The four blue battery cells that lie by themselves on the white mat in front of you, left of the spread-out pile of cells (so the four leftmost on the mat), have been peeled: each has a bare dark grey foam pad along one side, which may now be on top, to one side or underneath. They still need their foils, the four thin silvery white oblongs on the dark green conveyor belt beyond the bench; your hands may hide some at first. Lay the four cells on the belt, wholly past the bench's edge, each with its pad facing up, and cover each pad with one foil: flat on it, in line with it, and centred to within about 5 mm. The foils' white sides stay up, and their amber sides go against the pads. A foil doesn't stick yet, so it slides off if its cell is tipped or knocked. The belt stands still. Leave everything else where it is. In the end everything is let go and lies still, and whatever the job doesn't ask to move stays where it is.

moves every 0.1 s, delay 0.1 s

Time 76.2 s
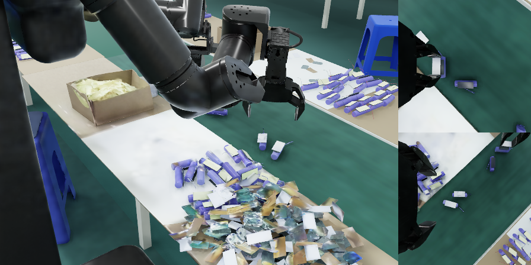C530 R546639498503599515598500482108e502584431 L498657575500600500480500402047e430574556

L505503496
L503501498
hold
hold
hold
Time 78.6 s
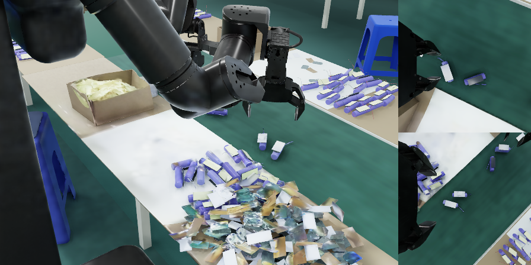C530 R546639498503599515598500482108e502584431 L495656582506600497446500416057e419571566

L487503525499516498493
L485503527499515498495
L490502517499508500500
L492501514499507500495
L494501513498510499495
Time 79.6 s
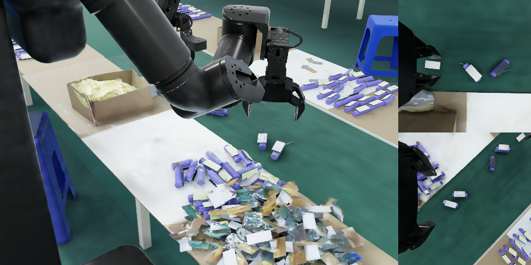C530 R546639498503599515598500482108e502584431 L487658598507599489419500442042e411565574

L495501509500504500500
L497501507500504500500
L497501507500504500500
L498501506499504500500
L499500504
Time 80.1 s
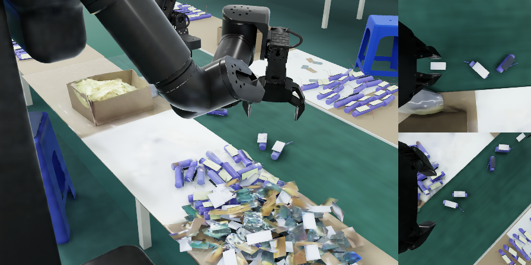C530 R546639498503599515598500482108e502584431 L485658602507599488414500449040e412564575

hold
hold
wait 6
L500505499
L500509499
L500510499
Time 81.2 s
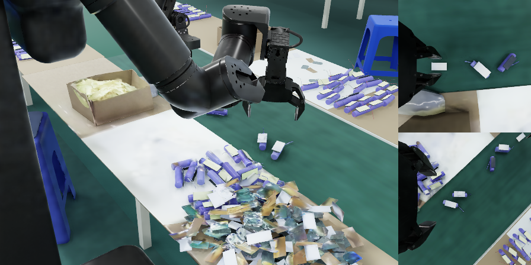C530 R546639498503599515598500482108e502584431 L485659603507599488413500450040e413564574

L499509499
L499507499
L499507499
L499508500
L498506500
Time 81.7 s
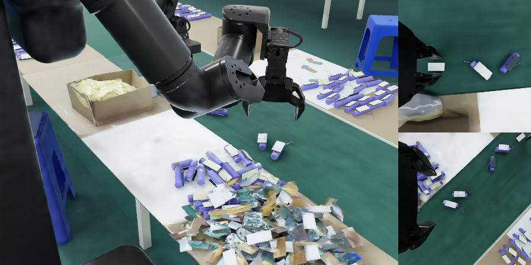C530 R546639498503599515598500482108e502584431 L485663602507599488413500450040e416565573

L498503500
L498502500500500500476
L498502500500500500476
L498501500500499500484
L497501500500499500494
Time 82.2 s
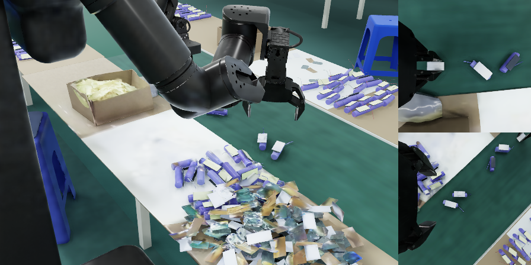C530 R546639498503599515598500482108e502584431 L486663602507599488413500450023e416565573

L498500499500500500494
L498500500500500500494
L499499501500500500504
L499499501
hold
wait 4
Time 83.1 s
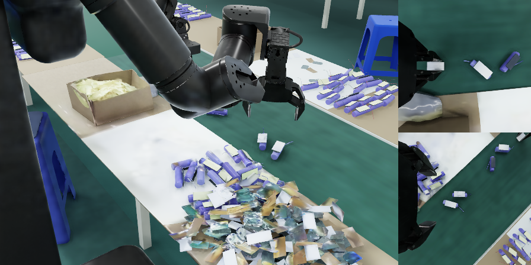C530 R546639498503599515598500482108e502584431 L485663602507599488413500450023e414565573

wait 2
L500487499500491500500
L501474499500483500500
L512478485500485499500
L520489472499488499500
L520495469499491499500
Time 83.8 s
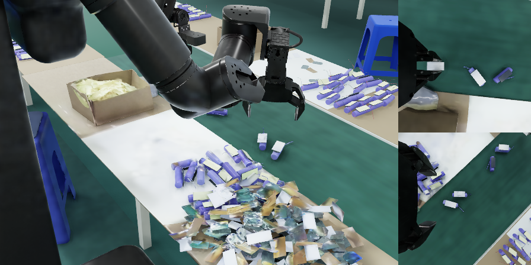C530 R546639498503599515598500482108e502584431 L487655600509599491426500433023e410564575

L520497471499491499500
L522498470499491499500
L524499466499491499500
L516499476500494500500
L516499477500495500500
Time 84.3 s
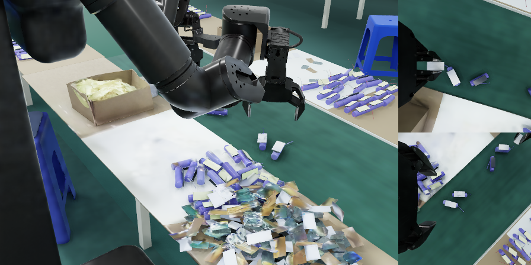C530 R546639498503599515598500482108e502584431 L496654586511599492439500421023e416568570

L519499474500492500500
L524499467499491499500
L516499477499494499500
L515499478499494500500
L518499475500491500500
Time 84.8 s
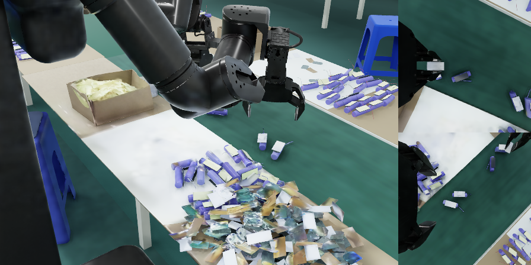C530 R546639498503599515598500482108e502584431 L504654574512599493450500413023e424572563

L522499468499492499500
L515500478499494500500
L511501484500493500500
L511501486500492500500
L510501485499493500500
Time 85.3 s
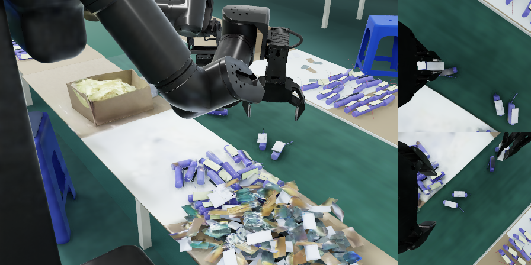C530 R546639498503599515598500482108e502584431 L512653563513599495463500407023e432574555

L508501489500494500500
L506501491500495500500
L505501491500496500500
L503501495
L502503497500497500500
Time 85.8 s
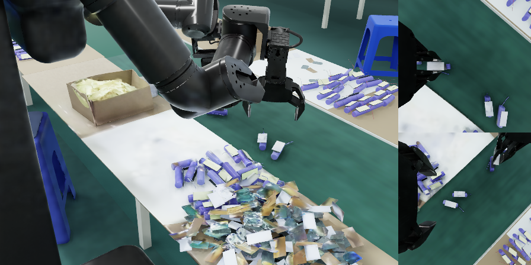C530 R546639498503599515598500482108e502584431 L516654558513599496471500404023e437575549

L500506500500493500500
L500508498499492500500
L500507498499494500500
L500503498500497500500
hold
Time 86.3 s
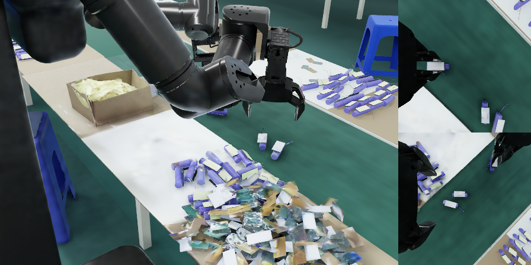C530 R546639498503599515598500482108e502584431 L516656558514599497481500402023e438576545

hold
hold
hold
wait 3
L501501500
L501502500
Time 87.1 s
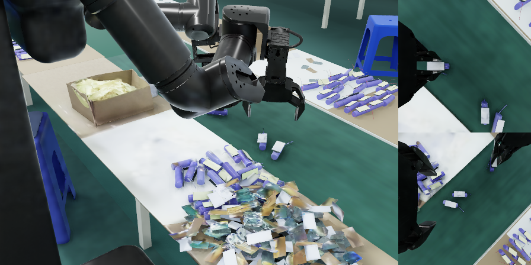C530 R546639498503599515598500482108e502584431 L516656558514599498481500402023e438576545

L501502501
hold
hold
hold
hold
L501499500499501500517
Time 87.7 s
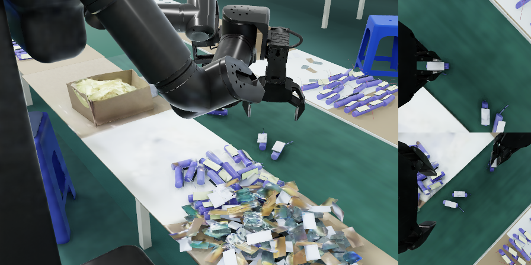C530 R546639498503599515598500482108e502584431 L516657558513599497481500402023e438576544

L501499500499501500517
L500500501500500500512
L498501501
hold
hold
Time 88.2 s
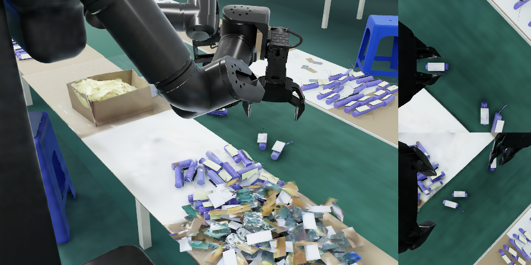C530 R546639498503599515598500482108e502584431 L516657558514599497481500402038e439576545

hold
L499490499
L499479500
L492475504501501499518
L483475507501501499518
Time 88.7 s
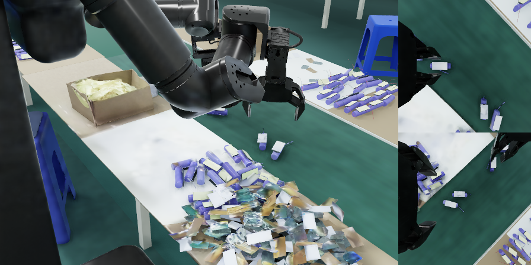C530 R546639498503599515598500482108e502584431 L515652558513599496481499402041e437576546

L474481508501500499538
L474485506500501499529
L472490500499500500518e474521491
L482496501499499500505e484512495
L488498500499500500527
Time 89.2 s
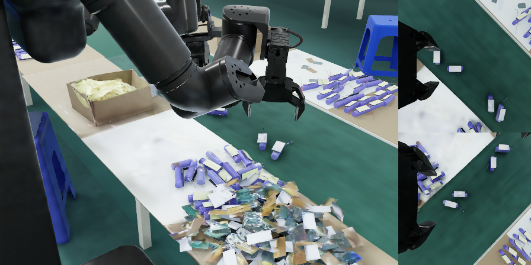C530 R546639498503599515598500482108e502584431 L504643562514599498481500402081e426582549

L489493503500500500526
L488494504500500500518
L490496502500500500505
L492496504
L494497502
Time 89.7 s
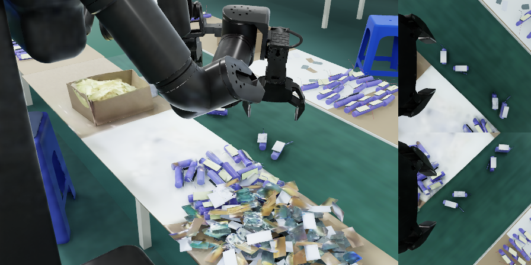C530 R546639498503599515598500482108e502584431 L498640563514599497481500402108e421584549

L494497503
L494497502
L494497502
L496498502
L499499502
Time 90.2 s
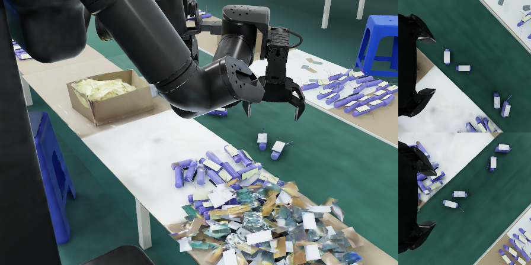C530 R546639498503599515598500482108e502584431 L495639564514599497481500402108e418585550

hold
hold
hold
hold
hold
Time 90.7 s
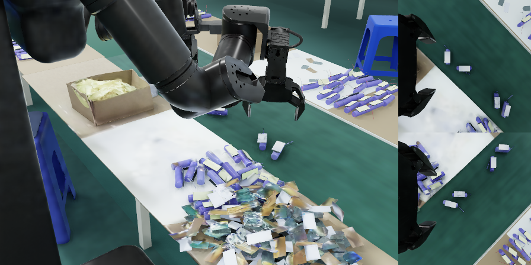C530 R546639498503599515598500482108e502584431 L495639564514599497481500402108e418585550

hold
hold
hold
hold
hold
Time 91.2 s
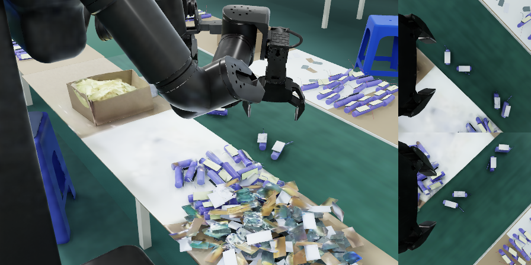C530 R546639498503599515598500482108e502584431 L495639564514599497481500402108e418585550

hold
hold
hold
hold
hold
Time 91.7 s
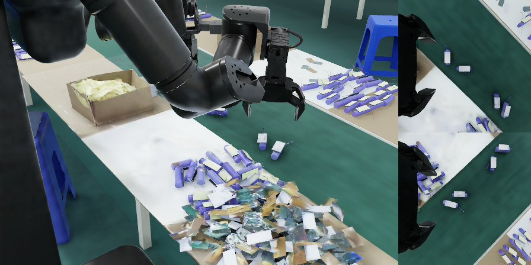C530 R546639498503599515598500482108e502584431 L495639564514599497481500402108e418585550

done
